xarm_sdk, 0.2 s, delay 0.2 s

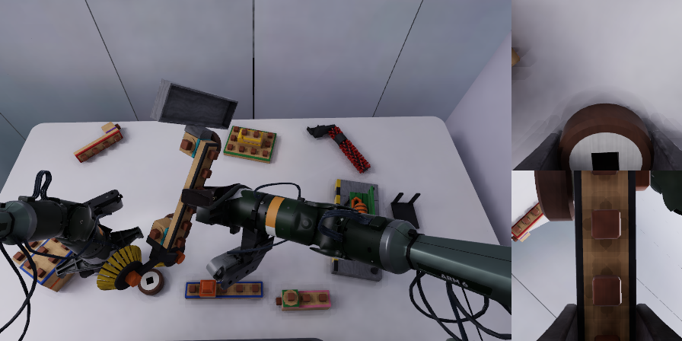R 255 57 252, 40 88 -26, -53 45 71, 31. L 226 267 18, 0 0 -100, 49 -87 0, 51. Camera 2 -33 704, 55 -1 -83, -2 -100 0
right.set_servo_cartesian([254.5, 56.8, 251.5, 110.1, 40.5, 168.9])
right.set_gripper_position(265)
left.set_servo_cartesian([225.8, 266.8, 17.9, 179.8, -0.1, 29.4])
left.set_gripper_position(435)

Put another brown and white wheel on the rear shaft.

right.set_servo_cartesian([254.4, 56.8, 251.8, 110.0, 40.5, 168.9])
right.set_gripper_position(4)
left.set_servo_cartesian([228.0, 266.0, 53.7, 179.6, -0.6, 28.5])
left.set_gripper_position(81)
